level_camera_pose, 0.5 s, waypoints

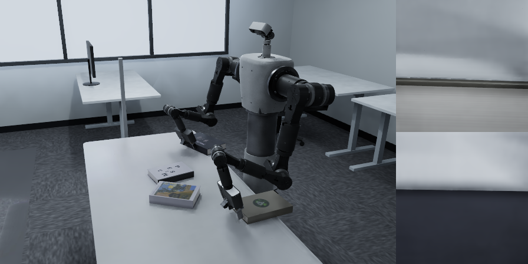R -46 897 2203, 35 88 31, -66 -1 75, 80. L 170 903 1429, 27 95 12, -40 0 92, 80. Camera 929, 0 34 94, 100 0 0
R488724801535588531434499575080 L542726607527595512460500592080

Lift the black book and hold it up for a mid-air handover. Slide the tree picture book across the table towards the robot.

R487713801545589509446520582080 L526716610519598510467496594080
